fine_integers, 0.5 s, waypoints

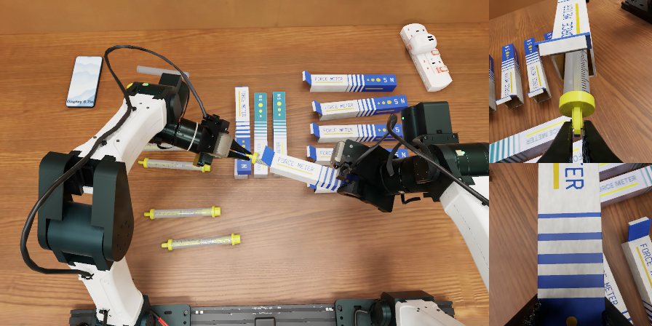R 247 -167 161, 17 47 -87, 94 -34 0, 32. L 318 30 148, -24 -90 -36, -92 32 -21, 7. Camera 68 26 801, 34 0 -94, -3 -100 -1
24745,-16735,16088,-22733,-16032,-6029,3183,31809,2988,14821,10763,-17804,9967,724

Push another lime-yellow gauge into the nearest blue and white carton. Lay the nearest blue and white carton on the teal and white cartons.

24746,-16735,16088,-22720,-16012,-6041,2910,31244,1605,15170,11007,-17134,9498,378
